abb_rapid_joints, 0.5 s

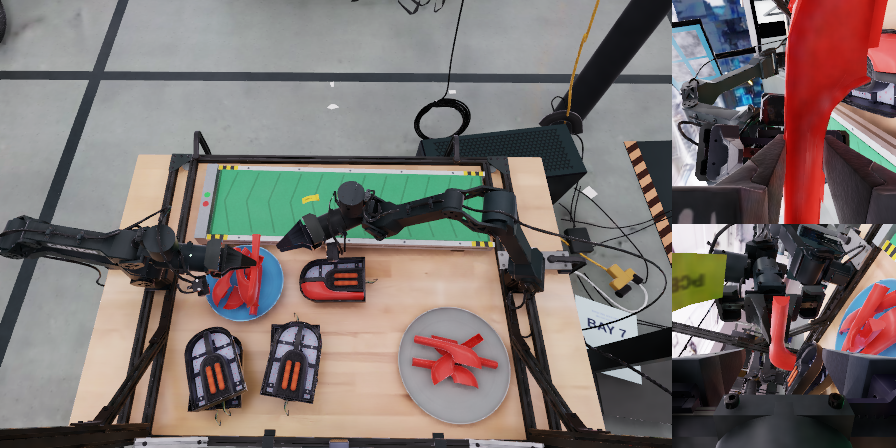R joints -13 126 75 45 -40 -108, 29 126 187, -44 90 -6, 27 7 -96, 79. L joints -5 25 13 -1 -4 99, -12 193 189, -2 -97 -24, 17 23 -96, 20. Camera -299 3 1034, 41 1 -91, 1 -100 0
T_ROB_R: MoveAbsJ [-13.4,126.2,75.1,44.8,-39.5,-108.4], vmax, fine, tool0;
T_ROB_R: g_MoveTo 78.9;
T_ROB_L: MoveAbsJ [-5.1,25.4,12.6,-0.8,-4.0,99.0], vmax, fine, tool0;
T_ROB_L: g_MoveTo 19.5;

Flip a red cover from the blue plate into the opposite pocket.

T_ROB_R: MoveAbsJ [-13.2,130.7,75.9,55.6,-37.5,-100.4], vmax, fine, tool0;
T_ROB_R: g_MoveTo 79.4;
T_ROB_L: g_MoveTo 14.9;
